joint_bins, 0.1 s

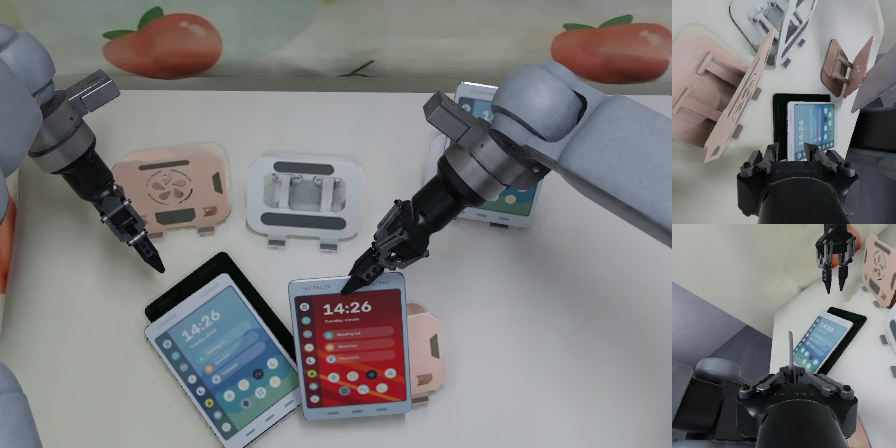R joints 14 56 -80 77 73 -33 -69, 362 5 178, -52 69 -51, 71 2 -71, 7. L joints -25 -65 137 -49 -94 21 84, 423 247 75, -51 -44 -74, -59 -44 68, 39. Camera 94 18 1256, 30 0 -95, 0 -100 0

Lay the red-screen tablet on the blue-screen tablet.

123 131 131 128 141 118 141 0 128 128 128 128 128 128 128 101
